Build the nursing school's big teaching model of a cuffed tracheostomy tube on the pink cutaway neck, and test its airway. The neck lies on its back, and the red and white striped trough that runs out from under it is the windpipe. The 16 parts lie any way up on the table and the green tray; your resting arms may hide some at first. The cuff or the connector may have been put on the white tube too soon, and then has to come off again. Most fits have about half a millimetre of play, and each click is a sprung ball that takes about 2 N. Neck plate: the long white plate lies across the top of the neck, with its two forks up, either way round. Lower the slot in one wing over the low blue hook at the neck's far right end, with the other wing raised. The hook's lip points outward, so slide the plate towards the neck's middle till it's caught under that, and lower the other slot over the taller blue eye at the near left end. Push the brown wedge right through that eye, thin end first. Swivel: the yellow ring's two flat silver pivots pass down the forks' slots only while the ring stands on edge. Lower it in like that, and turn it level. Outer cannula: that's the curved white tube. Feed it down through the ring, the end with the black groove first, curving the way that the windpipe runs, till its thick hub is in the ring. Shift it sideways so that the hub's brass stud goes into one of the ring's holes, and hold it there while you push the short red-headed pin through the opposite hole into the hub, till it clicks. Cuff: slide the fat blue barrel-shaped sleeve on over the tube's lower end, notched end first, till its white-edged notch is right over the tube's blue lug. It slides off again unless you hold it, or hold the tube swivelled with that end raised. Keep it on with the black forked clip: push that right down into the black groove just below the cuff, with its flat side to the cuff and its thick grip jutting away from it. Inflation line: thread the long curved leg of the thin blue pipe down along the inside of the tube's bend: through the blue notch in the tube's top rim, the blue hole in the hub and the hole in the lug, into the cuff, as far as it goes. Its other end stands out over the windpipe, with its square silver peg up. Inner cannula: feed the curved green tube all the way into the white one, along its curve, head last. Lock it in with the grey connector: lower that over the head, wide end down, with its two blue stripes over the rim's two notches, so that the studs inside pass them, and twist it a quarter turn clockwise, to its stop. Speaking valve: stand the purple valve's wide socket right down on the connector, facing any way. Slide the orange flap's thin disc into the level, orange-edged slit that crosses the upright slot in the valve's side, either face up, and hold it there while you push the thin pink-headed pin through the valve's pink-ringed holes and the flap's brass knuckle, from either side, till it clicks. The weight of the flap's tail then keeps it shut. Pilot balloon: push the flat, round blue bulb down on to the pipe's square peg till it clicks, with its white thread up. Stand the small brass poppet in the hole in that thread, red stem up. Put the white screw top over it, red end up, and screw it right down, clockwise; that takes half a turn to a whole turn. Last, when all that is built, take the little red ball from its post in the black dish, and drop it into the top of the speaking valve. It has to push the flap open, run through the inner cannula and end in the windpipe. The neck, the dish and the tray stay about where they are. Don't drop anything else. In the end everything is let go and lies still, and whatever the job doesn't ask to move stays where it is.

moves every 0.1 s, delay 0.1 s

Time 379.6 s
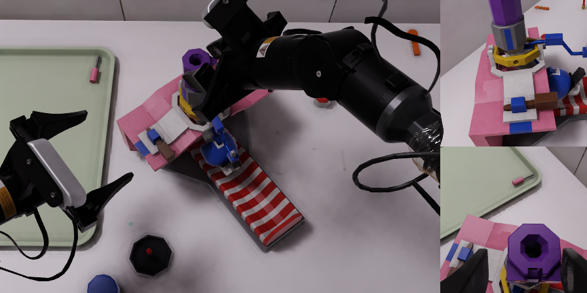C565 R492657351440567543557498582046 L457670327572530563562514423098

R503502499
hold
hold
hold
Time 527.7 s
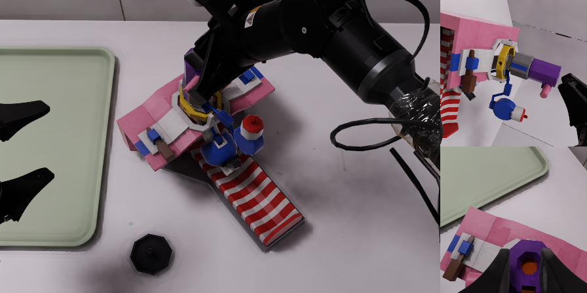C565 R491654354444576533550499587019 L442655324561542567513411545098

hold
R506494499
R510488498500501499500
R513481496
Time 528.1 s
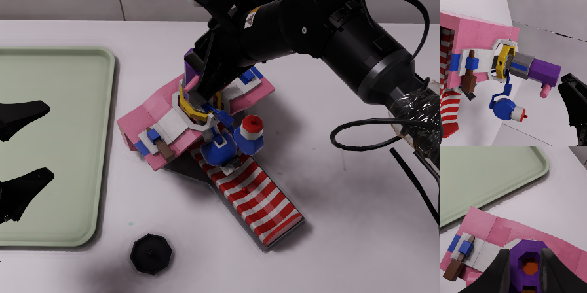C565 R491654353443576533550499587019 L442655324561542567513411545098

R515475493
R513479496
R510486498
R507493500
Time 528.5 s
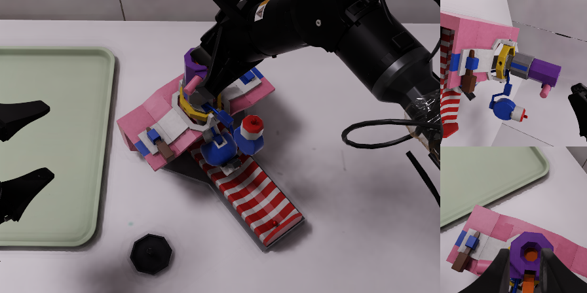C565 R493649352443576533549499587019 L442655324561542567513411545098

R505495500
R505495500
R505495500
R504495500
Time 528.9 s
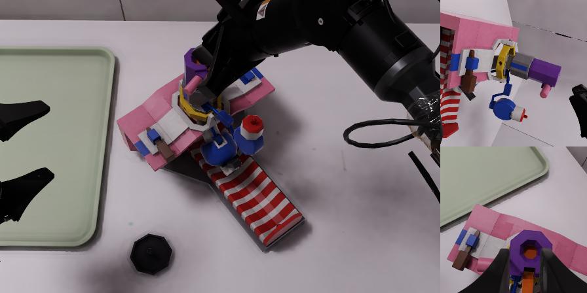C565 R494648352444576533550499587019 L442655324561542567513411545098

R503497500
R501498500
hold
hold
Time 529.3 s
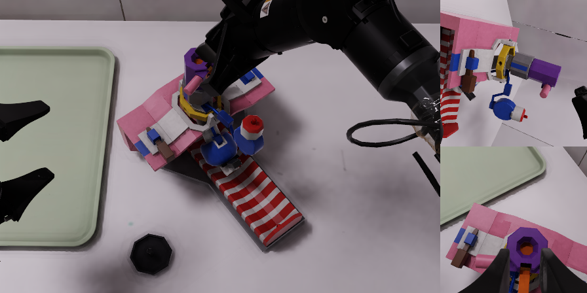C565 R494647352444576533550499587019 L442655324561542567513411545098

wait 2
R508496491
R516492482
R526489470
R531490462
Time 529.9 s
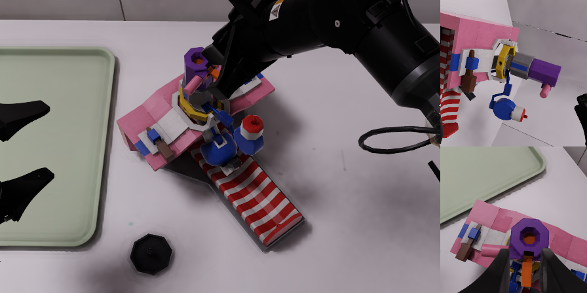C565 R498644348444576534551499586019 L442655324561542567513411545098

R531494460
R529497460
R523501467
R518503472
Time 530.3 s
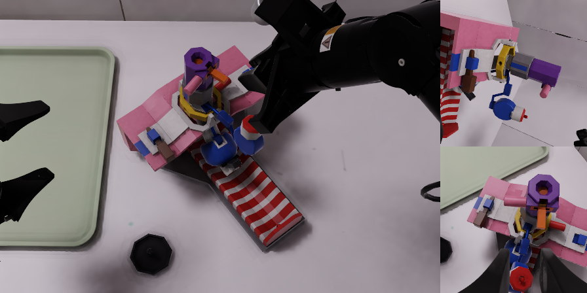C565 R507640337444575535551498586019 L442655324561542567513411545098

R509504483
R503505491
R500506496
R499506497
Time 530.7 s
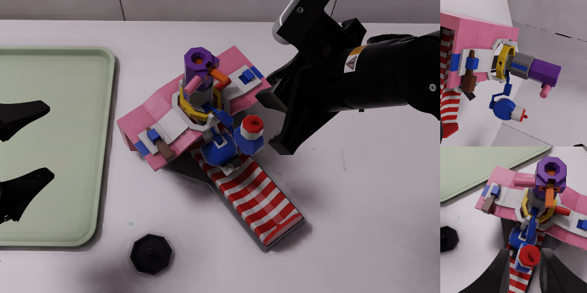C565 R512639331444575535551498586019 L442655324561542567513411545098

R499506497
R499504498
R499502499
hold
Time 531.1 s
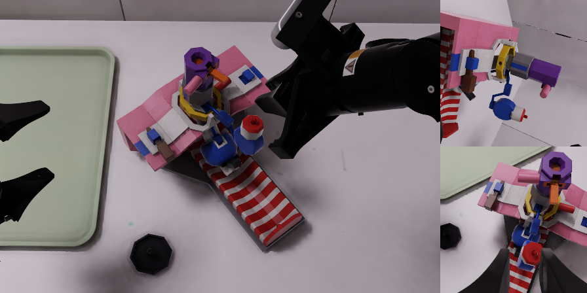C565 R512641330444576534550499586019 L442655324561542567513411545098

hold
hold
hold
hold
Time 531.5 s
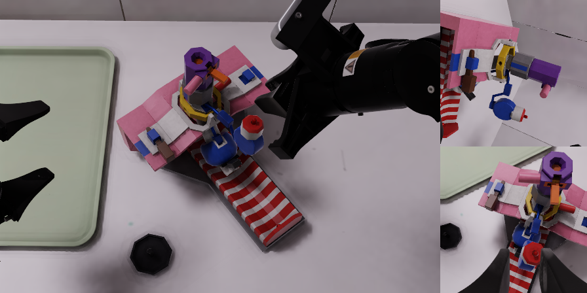C565 R512641330444576534550499586019 L442655324561542567513411545098

hold
hold
hold
hold
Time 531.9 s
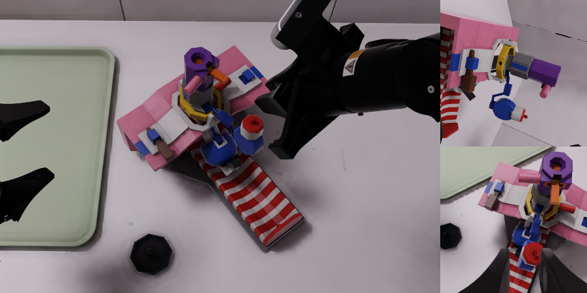C565 R512641330444576534550499586019 L442655324561542567513411545098

hold
hold
hold
hold
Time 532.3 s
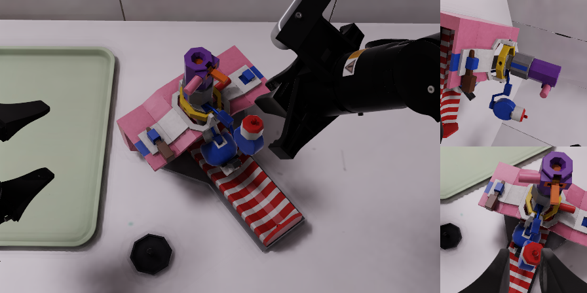C565 R512641330444576534550499586019 L442655324561542567513411545098

done
